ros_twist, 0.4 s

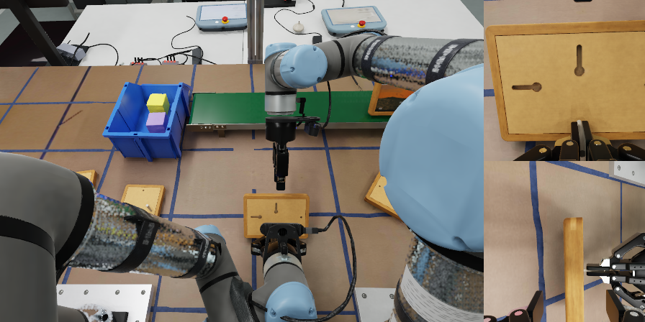R 352 -73 126, -66 0 -75, -75 1 66, 61. L 239 -64 51, 67 -1 -75, -1 -100 1, 7. Camera 3 -7 746, 56 4 -83, 2 -100 -4

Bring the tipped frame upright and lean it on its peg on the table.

right_twist: {linear: {x: 0.002, y: -0.002, z: 0.000}, angular: {x: 0.00, y: 0.00, z: 0.00}}
right_gripper: {position: 0.061}
left_twist: {linear: {x: 0.000, y: 0.000, z: 0.001}, angular: {x: 0.00, y: 0.00, z: 0.00}}
left_gripper: {position: 0.000}
